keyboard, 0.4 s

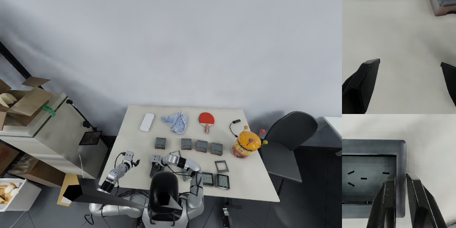R -90 978 346, -47 88 7, 19 2 98, 9. L -259 922 372, 23 67 70, 95 0 -31, 68. Camera 1033, 0 76 65, 100 0 0

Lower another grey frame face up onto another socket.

R> f1 i1 x5
